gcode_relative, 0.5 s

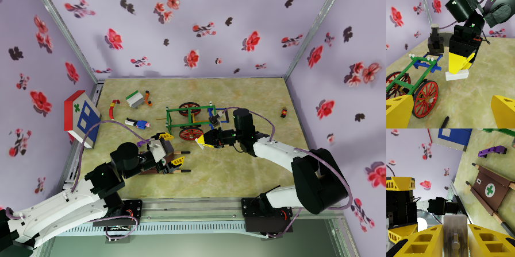R 227 -40 174, -5 98 -21, 27 -19 -94, 23. L 171 54 234, 50 -83 -25, -87 -47 -17, 78. Camera -106 -5 847, 50 -1 -86, -1 -100 0

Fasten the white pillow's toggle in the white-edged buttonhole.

T1 G91 G1 X-11.2 Y24.6 Z25.0 A8.0 B7.6 C-2.1 S0.0
T2 G91 G1 X0.6 Y-0.2 Z-0.4 A-0.1 B-0.1 C0.0 S77.9
